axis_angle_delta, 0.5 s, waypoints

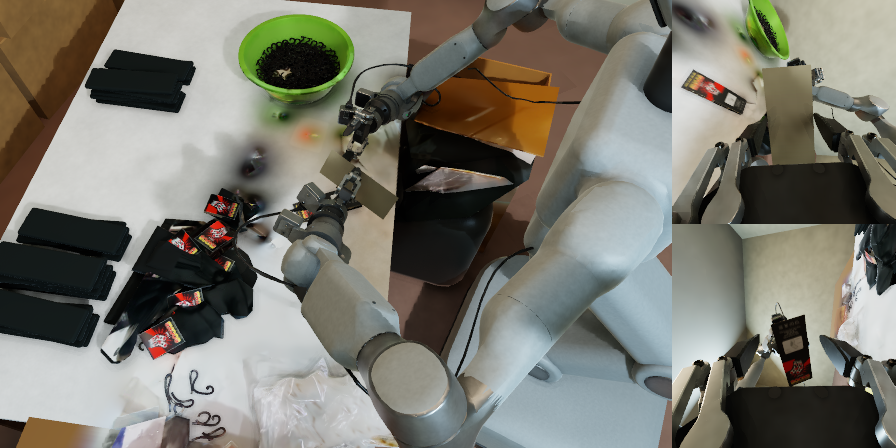R 490 40 271, 0 97 25, 1 25 -97, 82. L 432 112 277, 18 -89 -42, -23 -46 86, 65. Camera 151 695 1192, 24 -45 -86, -87 -49 1

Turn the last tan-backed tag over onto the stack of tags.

right position: 0.0 0.0 0.0; gripper: 8.2
left position: 1.1 -1.4 0.8; rotation: -0.72 0.63 0.28 18.3; gripper: 5.9
